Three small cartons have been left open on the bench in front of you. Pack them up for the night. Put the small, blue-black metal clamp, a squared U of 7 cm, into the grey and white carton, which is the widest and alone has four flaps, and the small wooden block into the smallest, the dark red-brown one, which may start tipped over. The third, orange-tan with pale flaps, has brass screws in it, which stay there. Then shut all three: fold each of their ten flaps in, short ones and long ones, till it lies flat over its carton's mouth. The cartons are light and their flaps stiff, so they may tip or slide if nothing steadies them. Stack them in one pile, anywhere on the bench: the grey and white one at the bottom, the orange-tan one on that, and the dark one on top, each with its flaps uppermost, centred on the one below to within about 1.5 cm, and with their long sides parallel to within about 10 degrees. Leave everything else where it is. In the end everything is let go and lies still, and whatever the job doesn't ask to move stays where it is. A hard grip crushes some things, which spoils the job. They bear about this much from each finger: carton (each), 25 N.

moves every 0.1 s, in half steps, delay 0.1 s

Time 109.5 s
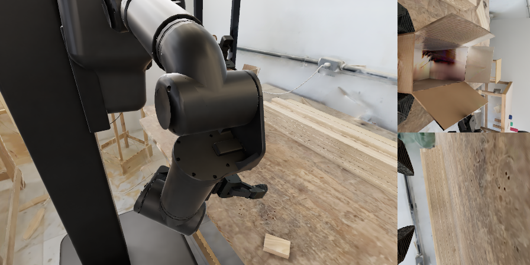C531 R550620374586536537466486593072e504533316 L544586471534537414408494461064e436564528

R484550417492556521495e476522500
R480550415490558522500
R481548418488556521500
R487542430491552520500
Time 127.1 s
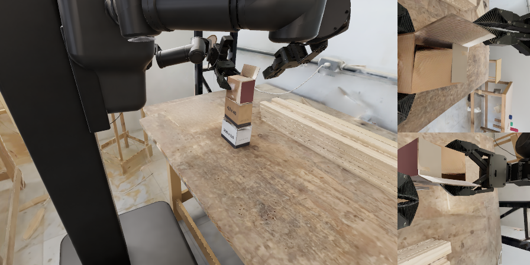C531 R565571468472569567592500539000e543505351 L544586471534537414408494461064e436564528

R474460512
R469450494
R457452484
R448472489e485500466
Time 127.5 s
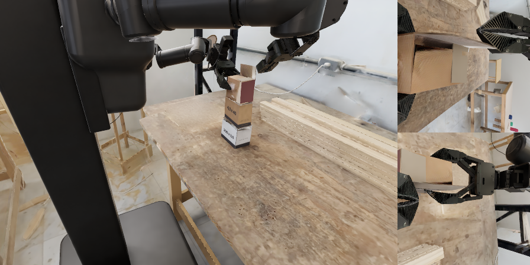C531 R558565468471569566592500540000e542504350 L544586471534537413408494461064e436564528

R446490497e490508475
R444512507
R450522512
R461526513
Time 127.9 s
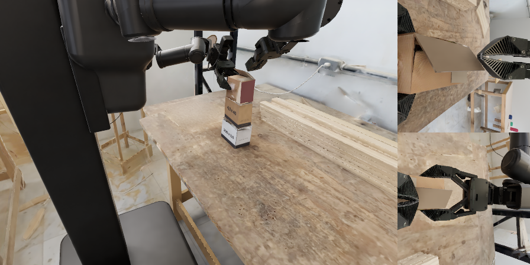C531 R548565469472569567592499539000e541504347 L544586471534537413408494461064e436564528

R468528511
R478526505
R484522501
R494512499
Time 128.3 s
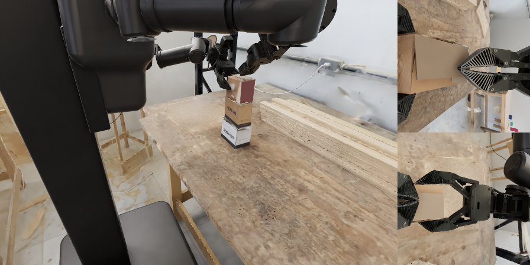C531 R544570471472569567592499540000e541506347 L544586471534537413408494461064e436564528

R496504500
R496502498
R496502498
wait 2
R504484486 L500500500500500500519
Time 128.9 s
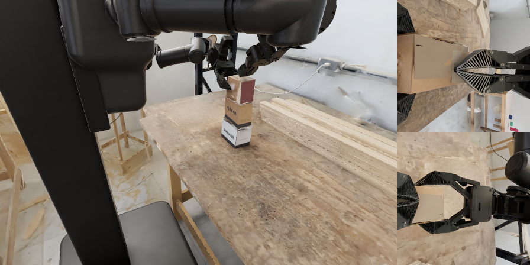C531 R544570471472569567592499540000e541506346 L544586471534537414408494461064e436564528

R510464474 L500500500500500500519
R528440449501502498514 L500500500500500500515
R540426430502502496508 L500500500500500500507
R540446439502502496527 L490494522
